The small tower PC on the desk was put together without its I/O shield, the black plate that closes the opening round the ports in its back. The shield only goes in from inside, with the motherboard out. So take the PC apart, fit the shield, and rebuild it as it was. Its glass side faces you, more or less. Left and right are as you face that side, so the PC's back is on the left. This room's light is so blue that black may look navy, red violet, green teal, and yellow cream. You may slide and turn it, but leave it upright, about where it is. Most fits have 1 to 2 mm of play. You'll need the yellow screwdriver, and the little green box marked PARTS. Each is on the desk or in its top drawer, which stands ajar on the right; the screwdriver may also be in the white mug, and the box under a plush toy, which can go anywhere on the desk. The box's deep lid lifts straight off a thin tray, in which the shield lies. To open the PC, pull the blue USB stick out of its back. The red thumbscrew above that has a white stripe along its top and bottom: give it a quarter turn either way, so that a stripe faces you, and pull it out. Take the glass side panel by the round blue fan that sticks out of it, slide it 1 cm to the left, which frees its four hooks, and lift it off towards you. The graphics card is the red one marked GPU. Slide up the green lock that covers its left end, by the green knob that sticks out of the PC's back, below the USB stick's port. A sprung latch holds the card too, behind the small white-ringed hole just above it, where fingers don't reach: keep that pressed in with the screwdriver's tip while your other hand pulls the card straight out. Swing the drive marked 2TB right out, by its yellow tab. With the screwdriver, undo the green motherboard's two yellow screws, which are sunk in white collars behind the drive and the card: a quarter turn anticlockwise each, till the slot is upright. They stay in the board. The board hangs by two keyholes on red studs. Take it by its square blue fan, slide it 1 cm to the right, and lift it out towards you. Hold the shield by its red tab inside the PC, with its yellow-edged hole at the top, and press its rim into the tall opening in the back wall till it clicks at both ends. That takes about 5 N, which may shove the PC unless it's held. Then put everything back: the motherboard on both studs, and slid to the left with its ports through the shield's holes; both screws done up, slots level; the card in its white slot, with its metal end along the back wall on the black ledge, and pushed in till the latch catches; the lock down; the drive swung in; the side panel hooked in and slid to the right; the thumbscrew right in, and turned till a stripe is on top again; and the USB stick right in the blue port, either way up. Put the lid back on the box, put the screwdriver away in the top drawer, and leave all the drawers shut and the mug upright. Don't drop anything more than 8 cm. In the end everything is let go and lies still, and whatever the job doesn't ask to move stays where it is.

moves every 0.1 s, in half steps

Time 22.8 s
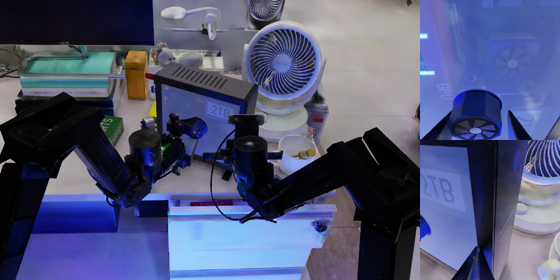C539 R523640425493519598600501507000 L502639433556499583499400499047

R498510502 L498504502500498502460
R500510502 L498498502502500500460
R502510502 L498498502502500500460
R502510502 L500498500502500500460
R502510502
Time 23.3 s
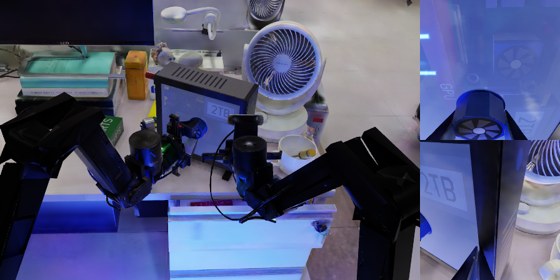C539 R523640426493520598600501507000 L502640433556499583499400499044

R502508500
R502506500
R502504500
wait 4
R503502506500496500500 L498498498500494500490
R503502510500490500500 L496498496500490500490
R505500510502486500500 L495498494500484500490
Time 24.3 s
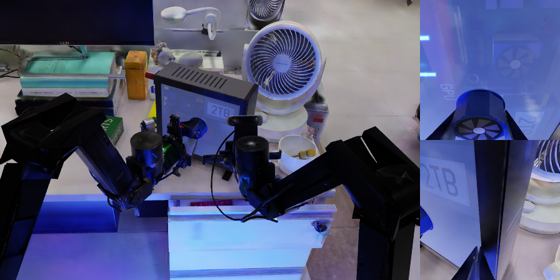C539 R522642426487522597599501513000 L502640433553499585500400499044

R507496509504486500500 L493498493500480500490
R509492511504484500500 L493500489500478500490
R509492513504484500500 L493500487500478500490
R511490513504482500500 L493500485500476500490
R513488515504482500500 L494500482500474498490
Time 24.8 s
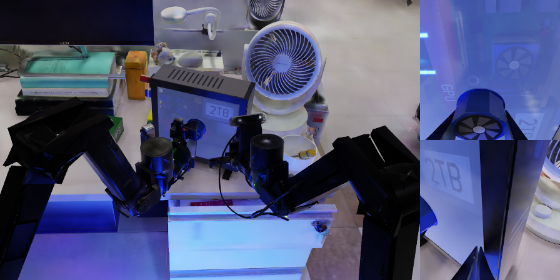C539 R521643427470522593595500531000 L501640432538499593500400499044

R514488517504480500500 L494500480500472498490
R514488519506480499500 L496500480498472498490
R514486521506482499500 L496500480498472500490
R514486521506482499500 L498500480498472500490
R514486521506482499500 L498500478500472498490
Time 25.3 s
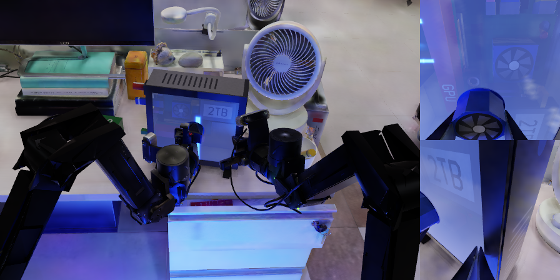C539 R521643428450522583586501551000 L500640429517499598500400499044

R512484521506484499500 L500500478500472498490
R512484521506486499500 L500500478500472498490
R512484523506486499500 L502500478498474498490
R512484521506488499500 L502500480498478498490
R512484521508490499500 L502500480498480498490
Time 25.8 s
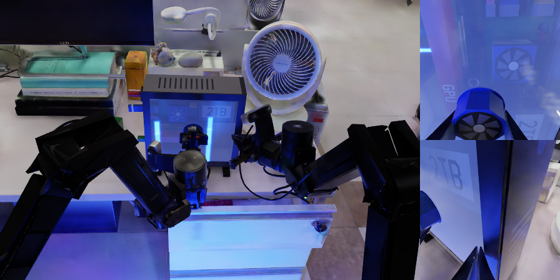C539 R521643430435523573575502566000 L500640427499499600500400499044

R510484521508492499500 L504500480498482498490
R510484521508494499500 L504500480498482500490
R510484519506500499500 L504500480500488500490
R510484517506506499500 L504500482
R512484517508508499500 L504500484
